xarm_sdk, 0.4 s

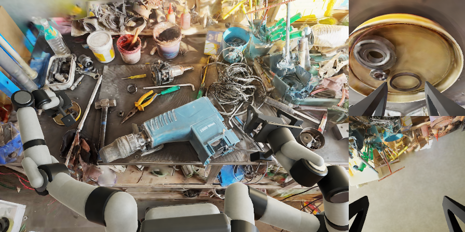R 269 -249 334, 94 0 -34, 10 95 28, 89. L 519 469 14, 22 17 -96, -57 82 1, 45. Camera -14 14 906, 45 -2 -89, -9 -100 -2
right.set_servo_cartesian([268.8, -248.6, 334.3, 140.2, 63.7, 137.4])
right.set_gripper_position(842)
left.set_servo_cartesian([519.4, 468.6, 13.6, 179.4, 16.1, -145.7])
left.set_gripper_position(425)

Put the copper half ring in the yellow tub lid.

left.set_servo_cartesian([519.8, 468.2, 12.2, 179.4, 15.8, -145.6])
left.set_gripper_position(500)
